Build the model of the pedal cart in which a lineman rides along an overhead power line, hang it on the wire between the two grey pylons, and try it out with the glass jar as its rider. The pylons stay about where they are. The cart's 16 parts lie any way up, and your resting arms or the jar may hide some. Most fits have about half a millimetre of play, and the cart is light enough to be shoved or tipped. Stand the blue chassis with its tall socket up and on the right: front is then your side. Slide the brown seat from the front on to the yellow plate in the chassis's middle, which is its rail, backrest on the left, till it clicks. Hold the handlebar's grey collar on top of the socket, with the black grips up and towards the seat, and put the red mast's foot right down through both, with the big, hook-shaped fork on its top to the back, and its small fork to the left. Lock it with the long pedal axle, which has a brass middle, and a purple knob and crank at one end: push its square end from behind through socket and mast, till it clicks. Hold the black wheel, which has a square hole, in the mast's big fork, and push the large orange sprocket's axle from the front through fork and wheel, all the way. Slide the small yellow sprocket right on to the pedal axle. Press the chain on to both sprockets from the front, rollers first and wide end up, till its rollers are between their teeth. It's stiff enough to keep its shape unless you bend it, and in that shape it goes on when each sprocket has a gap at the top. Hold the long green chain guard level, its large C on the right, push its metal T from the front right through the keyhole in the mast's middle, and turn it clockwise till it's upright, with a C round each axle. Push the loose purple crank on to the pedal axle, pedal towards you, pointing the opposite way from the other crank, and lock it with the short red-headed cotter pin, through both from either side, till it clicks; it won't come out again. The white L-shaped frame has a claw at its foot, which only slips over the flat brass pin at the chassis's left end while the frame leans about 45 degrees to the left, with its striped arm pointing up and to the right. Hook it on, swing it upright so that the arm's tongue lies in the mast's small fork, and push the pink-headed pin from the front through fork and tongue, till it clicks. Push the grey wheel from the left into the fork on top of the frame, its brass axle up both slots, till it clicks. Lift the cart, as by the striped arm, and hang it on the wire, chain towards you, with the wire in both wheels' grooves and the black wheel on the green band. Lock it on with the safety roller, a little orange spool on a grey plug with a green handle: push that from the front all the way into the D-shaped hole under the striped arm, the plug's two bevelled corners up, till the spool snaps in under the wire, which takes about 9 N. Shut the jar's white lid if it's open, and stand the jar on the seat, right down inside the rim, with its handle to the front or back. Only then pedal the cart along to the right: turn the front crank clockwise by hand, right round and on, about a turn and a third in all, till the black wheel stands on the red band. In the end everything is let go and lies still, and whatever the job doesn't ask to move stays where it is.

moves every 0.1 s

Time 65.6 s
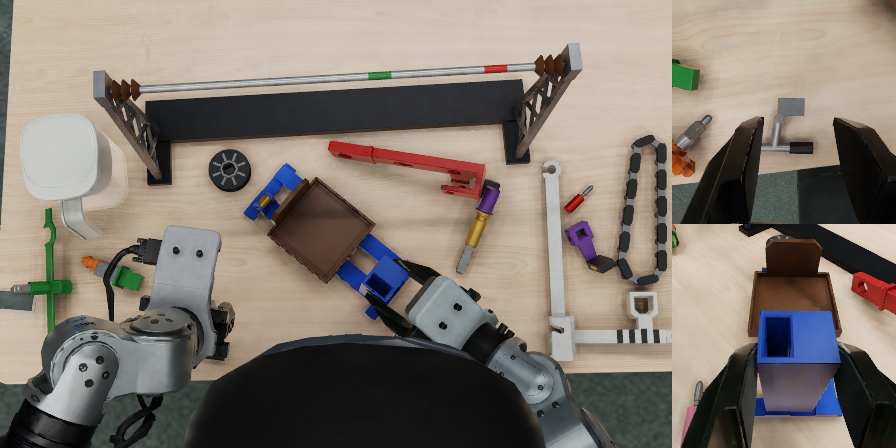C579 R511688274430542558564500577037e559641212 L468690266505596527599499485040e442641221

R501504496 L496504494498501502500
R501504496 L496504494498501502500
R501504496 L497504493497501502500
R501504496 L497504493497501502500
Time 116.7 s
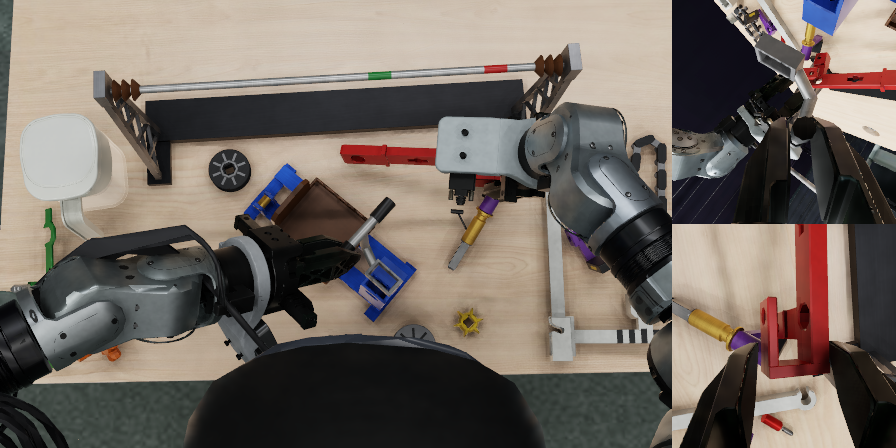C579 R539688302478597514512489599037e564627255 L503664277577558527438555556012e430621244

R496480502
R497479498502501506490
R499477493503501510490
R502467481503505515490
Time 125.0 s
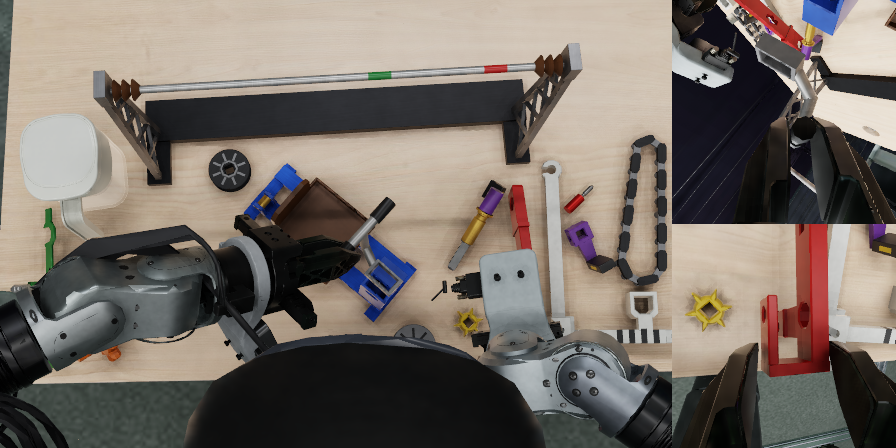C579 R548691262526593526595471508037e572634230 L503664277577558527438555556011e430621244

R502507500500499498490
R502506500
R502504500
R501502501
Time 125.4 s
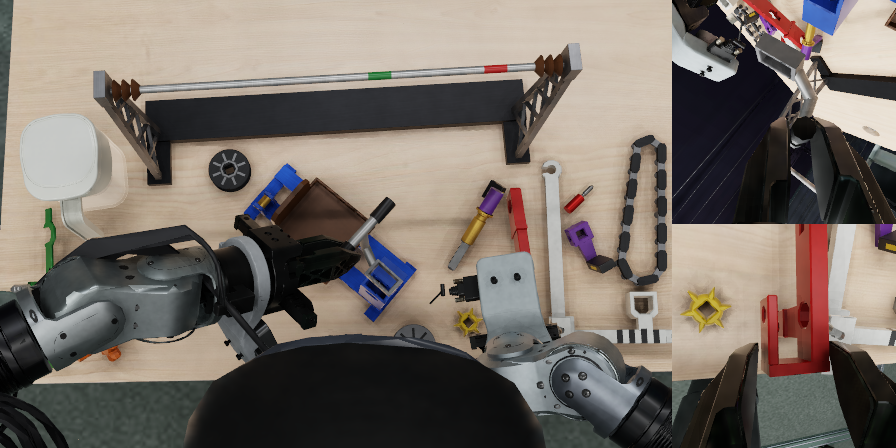C579 R548693262527593526595470509037e572634230 L503664277577558527438555556011e430621244

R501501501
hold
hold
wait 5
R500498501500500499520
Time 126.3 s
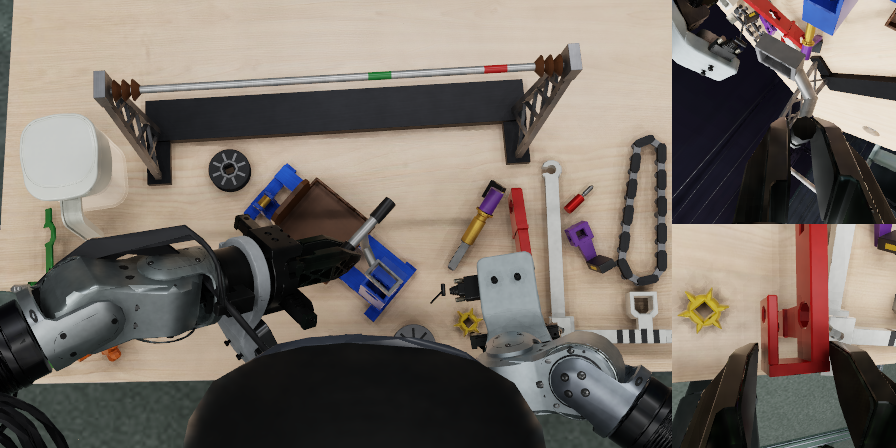C579 R548693262528592527595469509038e571634230 L503664277577558527438555556011e430621244

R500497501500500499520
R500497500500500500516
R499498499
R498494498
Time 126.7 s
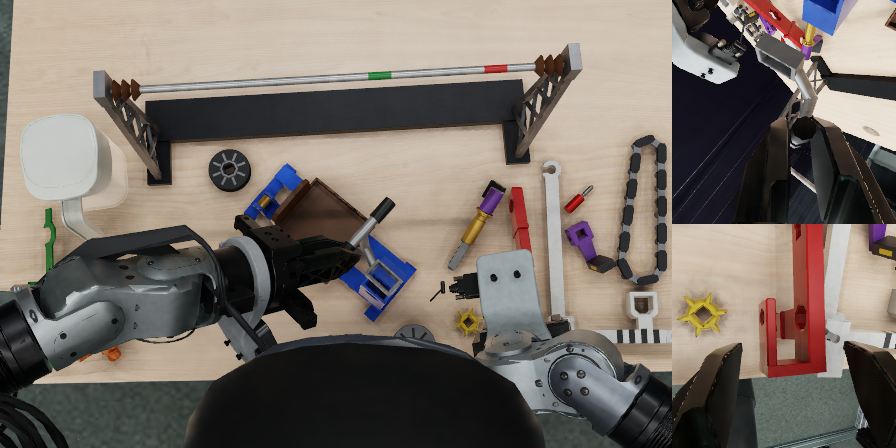C579 R548692262529592527594468508055e571634230 L503664277577558527438555556011e430621244

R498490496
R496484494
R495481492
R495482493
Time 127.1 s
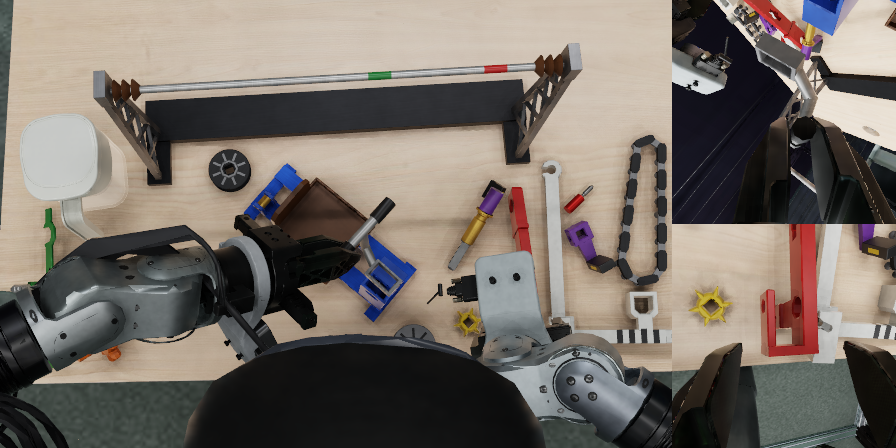C579 R547688261529592528594468508055e572634230 L503664277577558527438555556011e430621244

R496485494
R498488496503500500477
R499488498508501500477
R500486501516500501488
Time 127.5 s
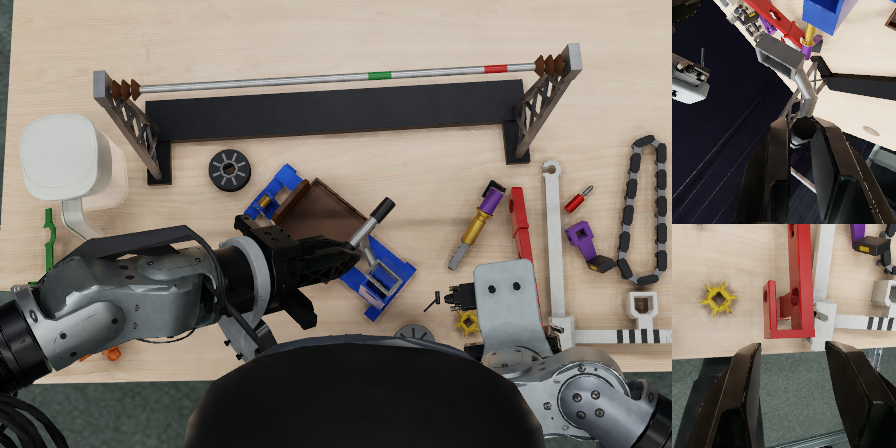C579 R546683260528590532595468506034e573633227 L503664277577558527438555556011e430621244

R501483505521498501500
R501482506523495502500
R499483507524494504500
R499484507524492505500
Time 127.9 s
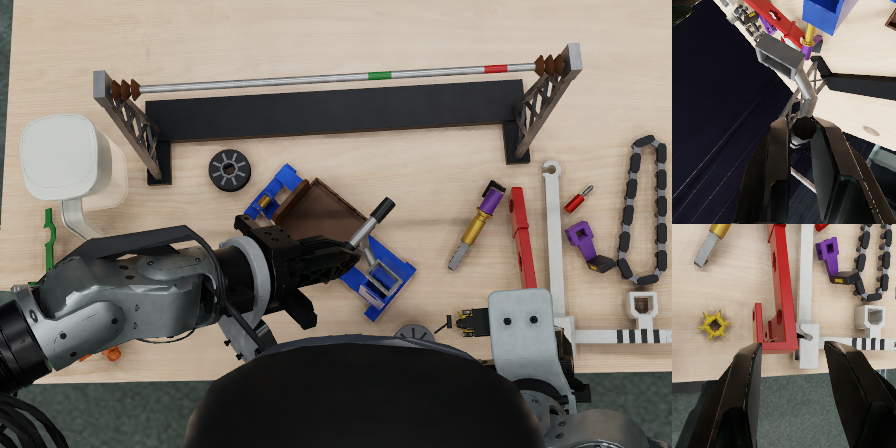C579 R547678261524580555595470502033e576629218 L503664277577558527438555556011e430621244

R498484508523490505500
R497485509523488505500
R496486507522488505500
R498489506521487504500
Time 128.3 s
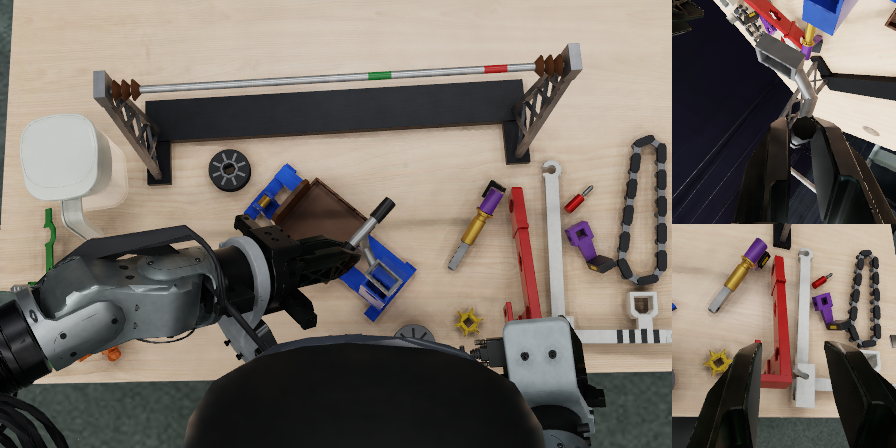C579 R547674264512563577596473506033e579623212 L503664277577558527438555556011e430621244

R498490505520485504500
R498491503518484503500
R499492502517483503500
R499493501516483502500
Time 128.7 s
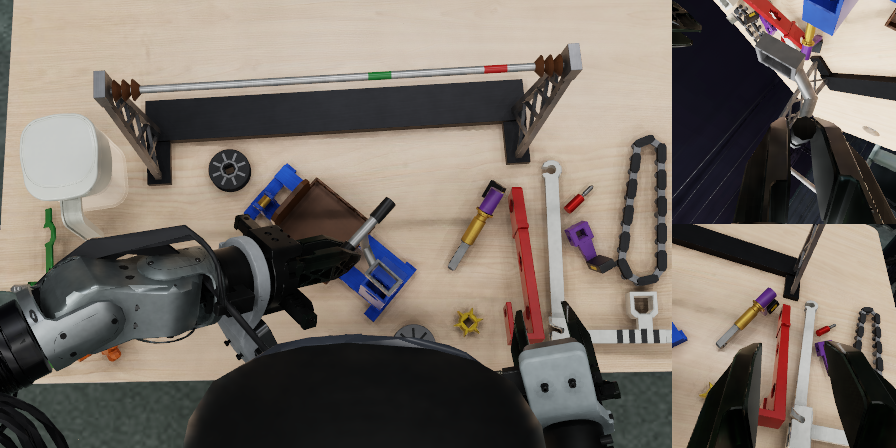C579 R547671266497546589595474516033e581619210 L503664277577558527438555556011e430621244

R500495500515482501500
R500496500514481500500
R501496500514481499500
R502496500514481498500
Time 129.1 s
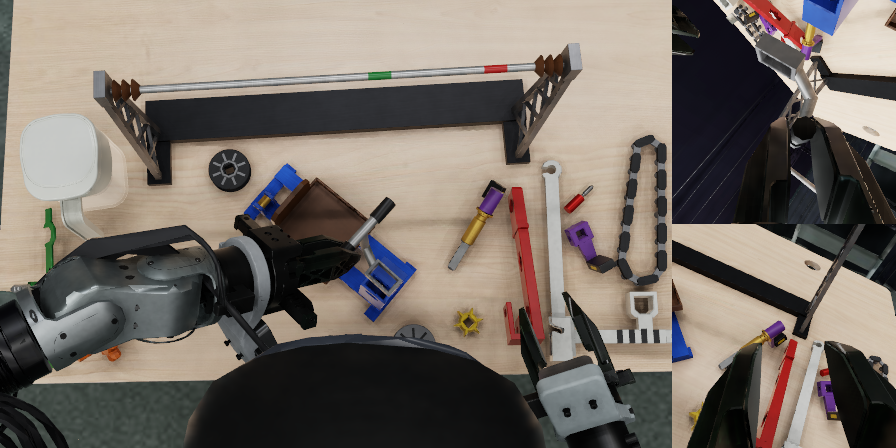C579 R547669268475526593589469533033e581619211 L503664277577558527438555556011e430621244

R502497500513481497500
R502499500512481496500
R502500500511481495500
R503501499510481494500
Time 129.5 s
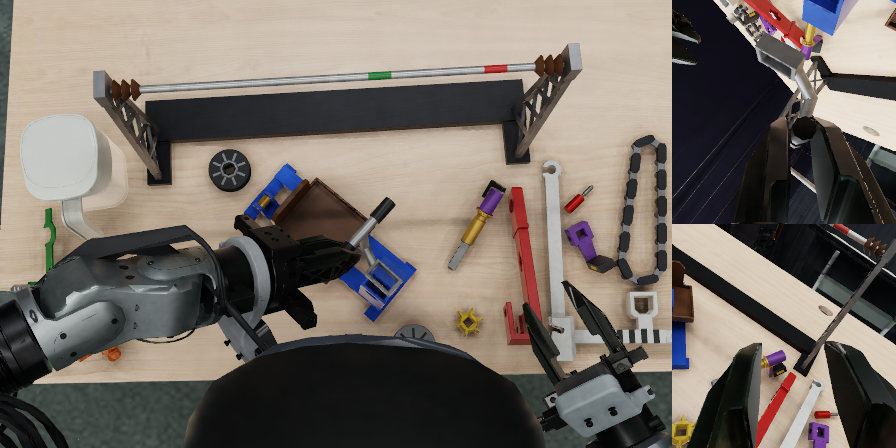C579 R546667269454513588578459547033e580622215 L503664277577558527438555556011e430621244

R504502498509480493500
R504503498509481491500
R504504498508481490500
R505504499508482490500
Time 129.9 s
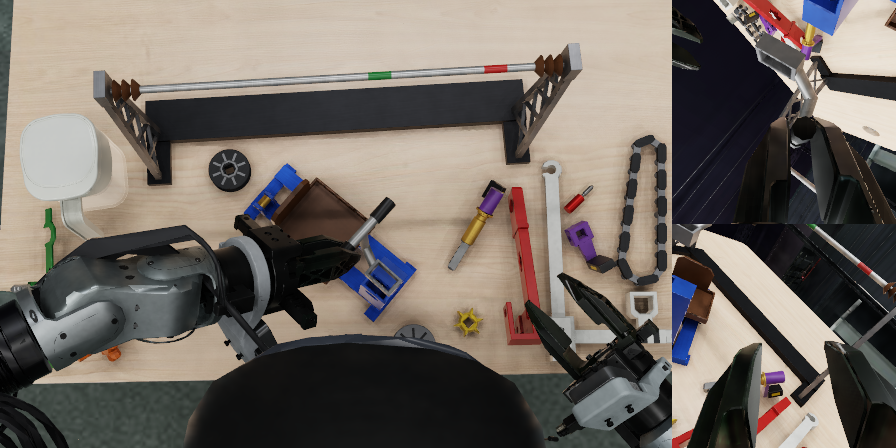C579 R546667270435507575561445557033e579626222 L503664277577558527438555556011e430621244

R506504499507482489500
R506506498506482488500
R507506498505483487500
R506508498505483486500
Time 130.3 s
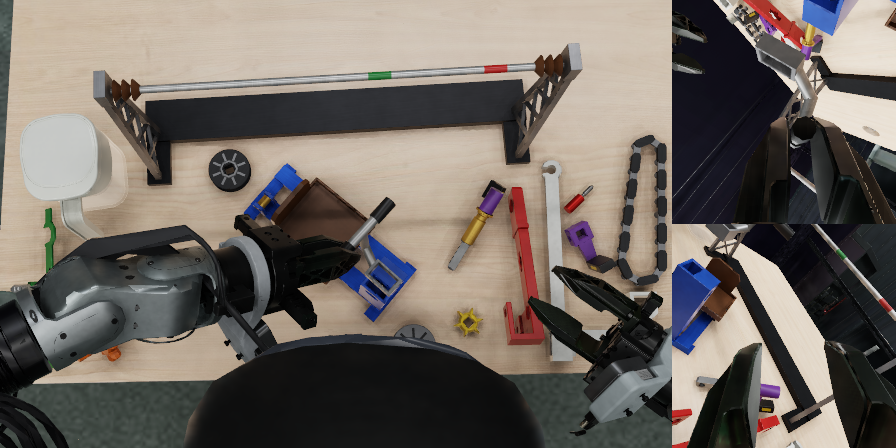C579 R546668271419509559538432563033e578627231 L503664277577558527438555556011e430621244

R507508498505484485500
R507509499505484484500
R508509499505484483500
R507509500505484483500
